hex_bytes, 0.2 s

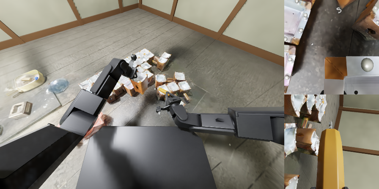R 162 460 267, -22 18 96, -10 -98 16, 22. L -43 450 405, 44 85 29, 81 -23 -54, 11. Base. Camera 769, 1 87 50, 100 -1 0

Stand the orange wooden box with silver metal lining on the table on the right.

82080581C7C57F57B7FFF8AC8B489077D7E089AFFF800800800
